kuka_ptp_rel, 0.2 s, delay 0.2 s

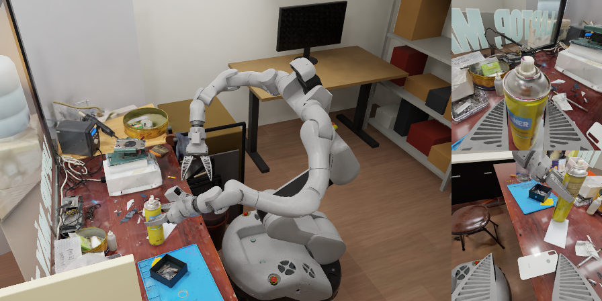R joints 3 -66 -58 -126 55 -47 31, 471 -5 138, 18 68 -71, 97 -25 0, 119. L joints 29 48 14 -103 -42 49 -21, 691 194 137, 69 -48 -54, -57 -82 1, 73. Base. Camera 702 1417 1275, -21 -80 -56, -97 25 0

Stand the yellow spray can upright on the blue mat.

L: PTP_REL {A1 -0.24, A2 0.11, A3 -0.46, A4 -0.62, A5 -0.20, A6 0.98, A7 0.08}
L: GRIP(54.1)
